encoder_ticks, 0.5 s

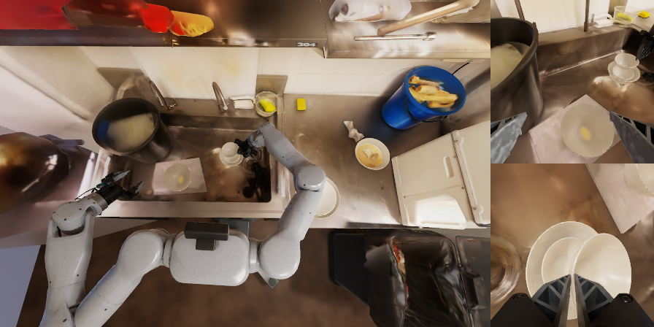R joints -12 -59 -12 -65 -3 -45 42, 467 -33 130, -9 56 -83, 29 81 51, 2. L joints -2 54 6 -127 -62 23 -46, 254 393 332, 74 -33 -58, -41 -91 0, 83. Camera 89 -96 1140, 30 2 -95, 6 -100 0
1909,1371,1912,1312,2011,1539,2525,2,2029,2660,2113,597,1347,2314,1529,83

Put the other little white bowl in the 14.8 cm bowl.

1870,1349,1908,1353,1964,1529,2478,0,2029,2660,2113,597,1347,2314,1529,83
